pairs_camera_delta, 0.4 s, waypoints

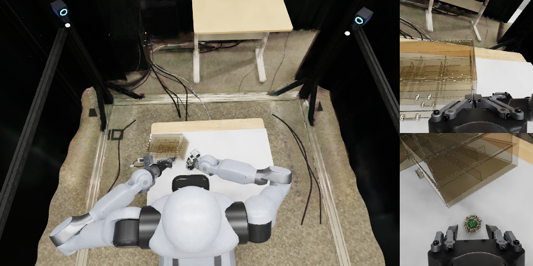R -62 187 1481, -34 8 94, 74 -59 32, 53. L -143 141 1341, 44 -26 86, 89 -2 -46, 2. Camera 1429, 0 -47 -88

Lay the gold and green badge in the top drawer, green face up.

R: position x=-4 y=+4 z=+23 rotation rx=+0.5 ry=+0.5 rz=+0.5 grip=-4 | L: position x=+0 y=+0 z=+0 rotation rx=+0.2 ry=+0.0 rz=+0.0 grip=-2
